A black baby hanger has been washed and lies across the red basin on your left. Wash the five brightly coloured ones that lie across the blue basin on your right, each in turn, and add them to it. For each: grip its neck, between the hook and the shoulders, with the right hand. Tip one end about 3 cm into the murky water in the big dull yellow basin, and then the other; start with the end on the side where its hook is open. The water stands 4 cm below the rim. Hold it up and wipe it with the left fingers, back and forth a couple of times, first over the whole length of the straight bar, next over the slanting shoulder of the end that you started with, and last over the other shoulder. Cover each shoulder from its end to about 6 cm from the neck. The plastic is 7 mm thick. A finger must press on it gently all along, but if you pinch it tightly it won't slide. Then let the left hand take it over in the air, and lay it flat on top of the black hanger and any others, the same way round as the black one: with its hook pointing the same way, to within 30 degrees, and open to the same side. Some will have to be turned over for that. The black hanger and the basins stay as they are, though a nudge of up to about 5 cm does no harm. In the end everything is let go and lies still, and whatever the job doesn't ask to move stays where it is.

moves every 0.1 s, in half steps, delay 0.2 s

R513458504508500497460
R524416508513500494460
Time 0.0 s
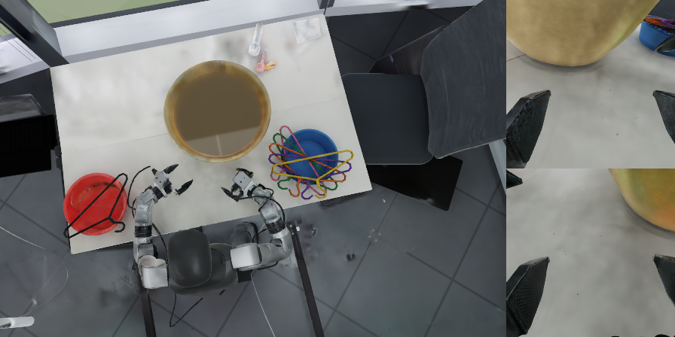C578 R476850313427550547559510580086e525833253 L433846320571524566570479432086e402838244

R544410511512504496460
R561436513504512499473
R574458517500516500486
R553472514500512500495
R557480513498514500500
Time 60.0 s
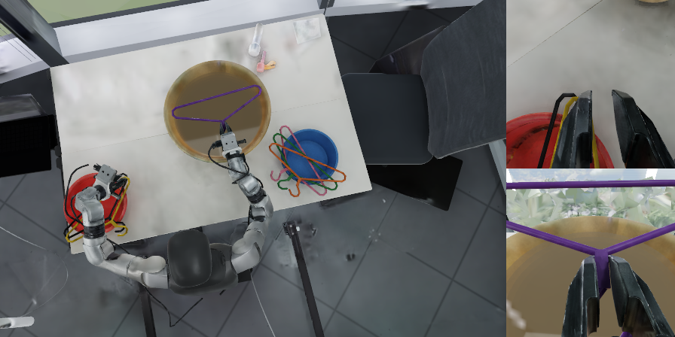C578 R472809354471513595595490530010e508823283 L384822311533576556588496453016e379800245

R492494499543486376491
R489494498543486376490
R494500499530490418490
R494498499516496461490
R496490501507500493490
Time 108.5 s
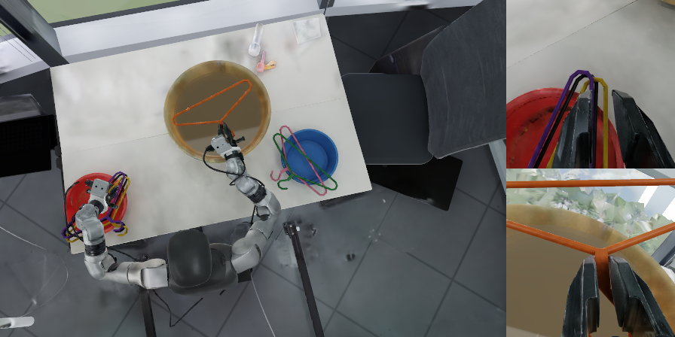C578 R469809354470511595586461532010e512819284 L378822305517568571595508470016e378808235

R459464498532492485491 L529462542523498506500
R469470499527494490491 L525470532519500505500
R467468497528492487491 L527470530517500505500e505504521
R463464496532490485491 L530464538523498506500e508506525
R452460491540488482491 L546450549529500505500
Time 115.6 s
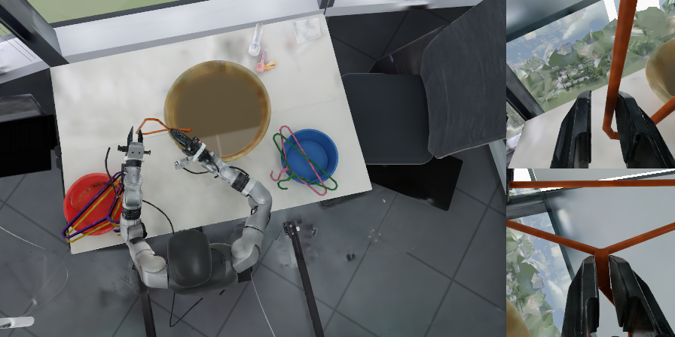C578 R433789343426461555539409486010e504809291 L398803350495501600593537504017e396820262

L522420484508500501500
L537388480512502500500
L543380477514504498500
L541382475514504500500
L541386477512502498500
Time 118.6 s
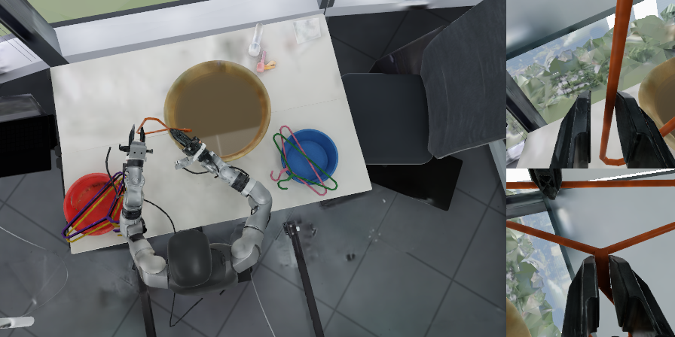C578 R433789343427461555539409486010e504809291 L404790348497497600593537504017e396816265

L457572511494494499500
L455576511492494499500
L467552507494494501500
L489498498500498500500
L504456489504498501500
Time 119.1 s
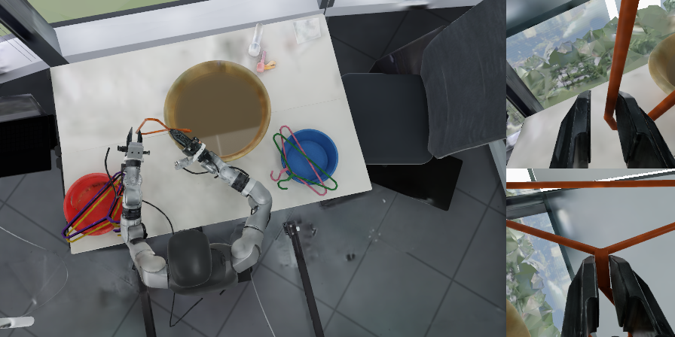C578 R433789343426461555539409486010e504809291 L397805350495502600593537504017e396821262

L522420482506500501500
L537390480512502500500
R498504502 L541382477514504498500
L539388478514502498500
L539390478512502498500
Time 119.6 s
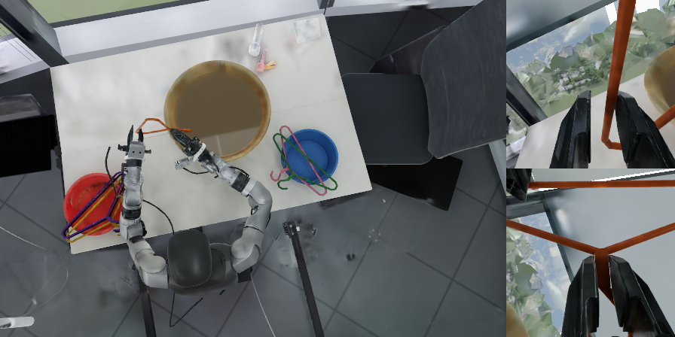C578 R433788343427460555539409486010e504809291 L402793348496498600592539504017e396817264

L541388477512502498500
L541390477512504498500
L539394480512504498500
L537396480510502498500
L536394482510502498500
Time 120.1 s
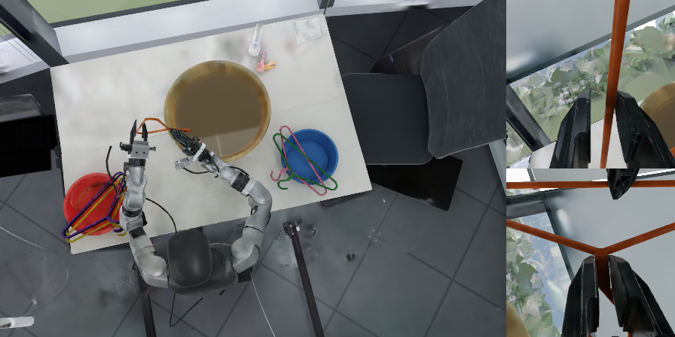C578 R433788343427460555539409486010e504809291 L413768344500487599592539505017e399805272

L526410486508500499500
L521424491506500499500
L517466493
L515500496
L506528473498498500500
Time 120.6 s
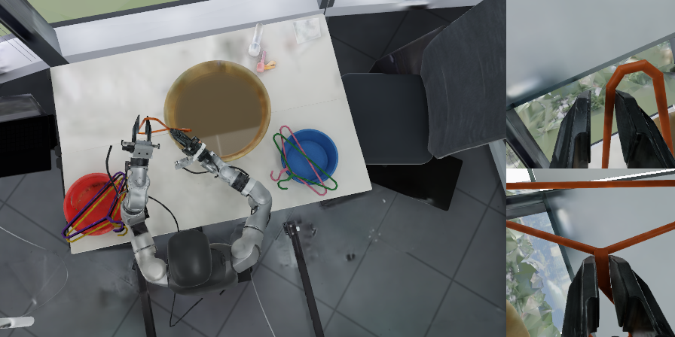C578 R433789343427460555539409486010e504809291 L421746340504479598592538504018e405792276

R500496498 L496546452
R499494496 L491550443496500503500
R499494496 L492558465502502510500
R500494498 L493570491503504516500
R500494498 L497578507503506518500
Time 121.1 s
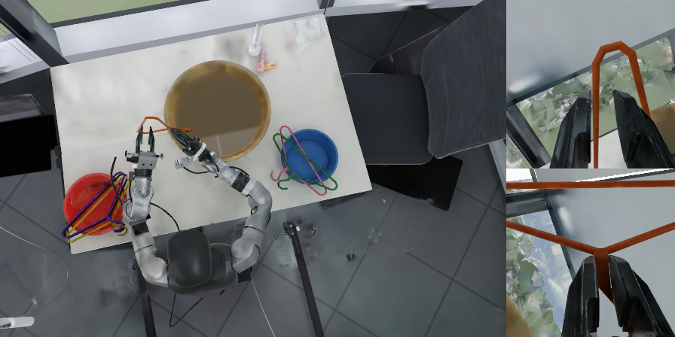C578 R434789344427461556538409486010e504809291 L422753333503480598592540505017e404798275

R500494498 L507574509505510519500
R500496500 L504572512505508521500
L502572512505508521500
L500570510507508519500
L500572512507508519500
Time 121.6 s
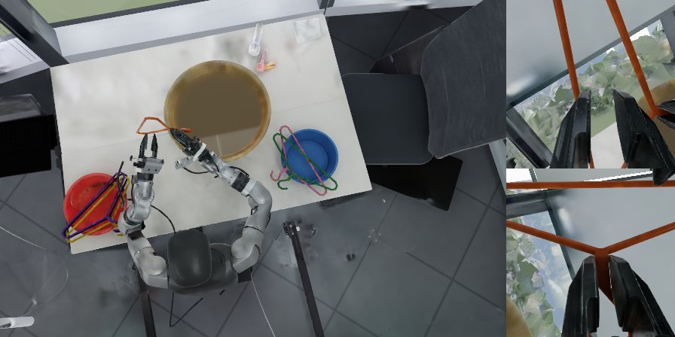C578 R433789344427461556538409486010e504809291 L421771334510480597586551502017e396811267

L498566512507506517500
L497544509504502514500
L495536507504502512500
L493536507502502510500
L489540508502500510500
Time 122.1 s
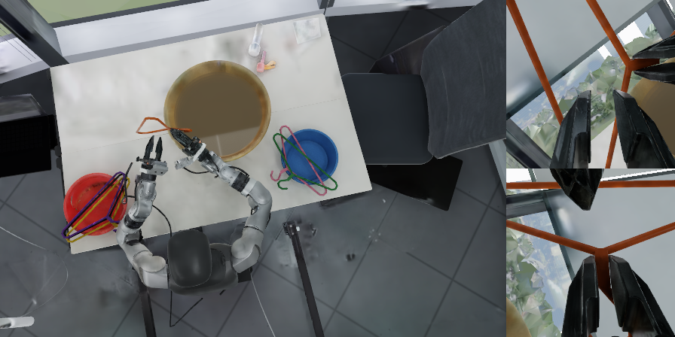C578 R433789344427461555538409486010e504809291 L422786336517478596579561500017e392819259

L493532505501500508500
L491526506501500506500
L490520504
L488520504501498504500
L490520504501498504500
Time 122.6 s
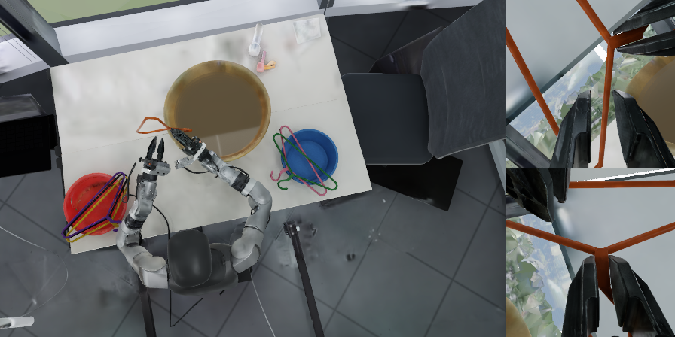C578 R433789344427461556538409486010e504809291 L422792337521478595575566499017e392822257

L488520504501498506500
L488518504
L490512502
L490506502
L490504500
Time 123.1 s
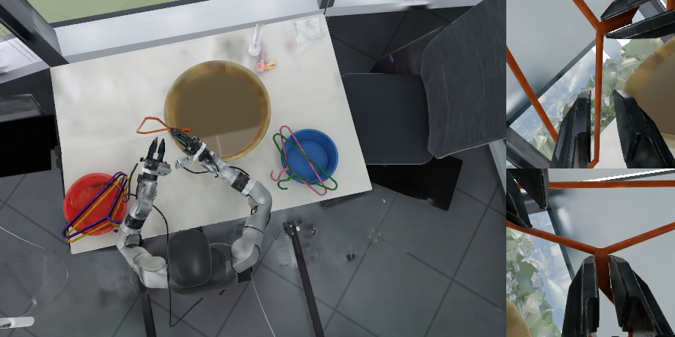C578 R433789344427461556538409486010e504809291 L422796338522477595573568499017e392823256

L490504500
L490502500
L490502502
L492500501
L492500501
L496500499
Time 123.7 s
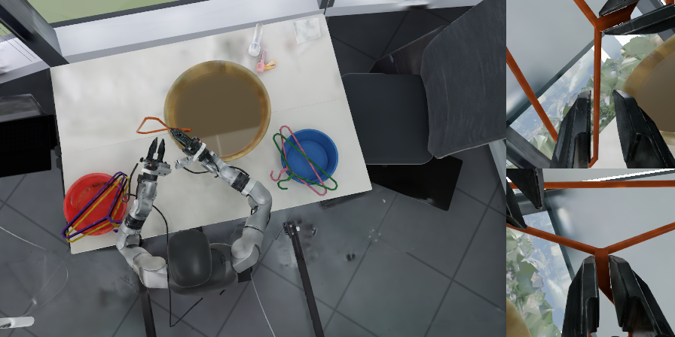C578 R433789344427461556538409486010e504809291 L421797338522478595573569499017e392823255

hold
hold
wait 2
L508490527500502500500
L513482557500504498500
L517484570
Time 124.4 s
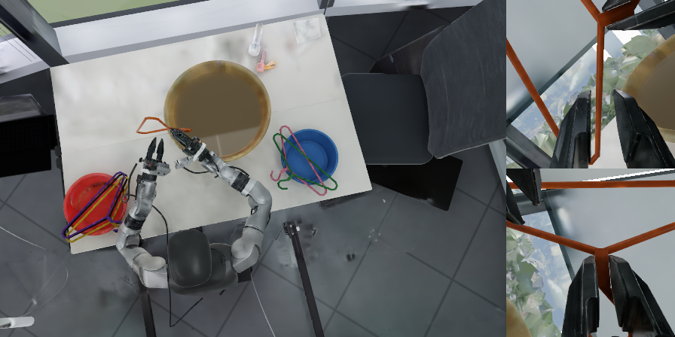C578 R433789344427461556538409486010e504809291 L420796338521477595573568500017e392822256

L503494546
R493502491 L487494520
R493504493 L467514509496496503500
L457532509496496501500
R503502504 L461532508
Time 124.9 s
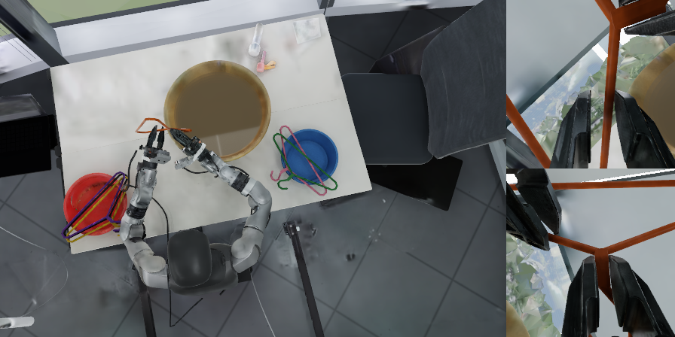C578 R433789343427460555539409486010e503809291 L421794348522478595573568499017e395819263

R505502503 L455536509496494499500
R505502503 L449542510496494501500
R505500503 L437554512494492501500
R505502503 L433558513492492501500
R503502504 L433558513492492501500
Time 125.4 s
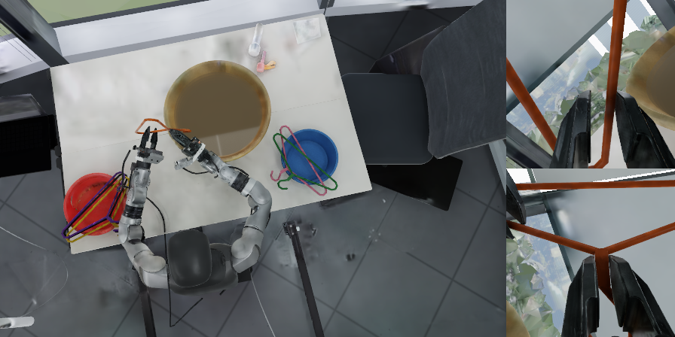C578 R433789343426460555539409486010e503809291 L412803349519482597574568498017e394820261

L451540510496492501500
L496494501502498500500
L532456495506500499500
L565422488510506500500
L590400482514512500500
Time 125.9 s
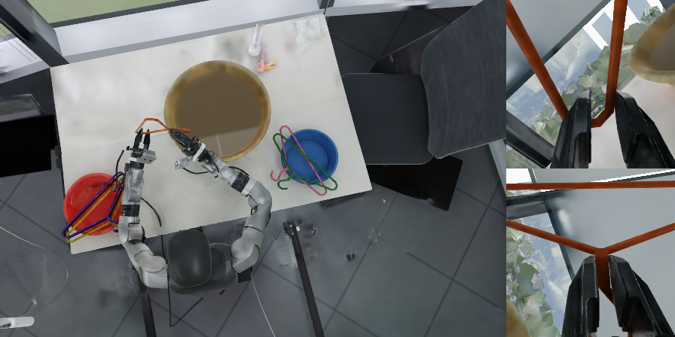C578 R433789343426460555539409486010e503809291 L405810351516486598573568498017e394821261

L588402482514512500500
R498504498 L582408483514510498500
R498504498 L531460493508504499500
L486508502502498498500
L470522505
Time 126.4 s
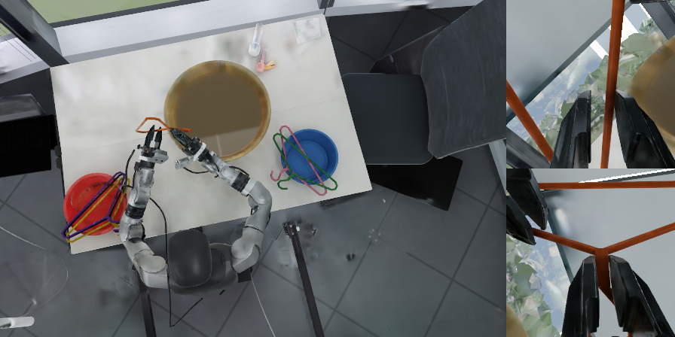C578 R434788344427460555539409485010e504809291 L419795348522480596573569498017e395819262

L451536510496492499500
R502494498 L439544512494490501500
R502494498 L429554513494488501500
R502494500 L445538511496492501500
R502494500 L445538511496492501500
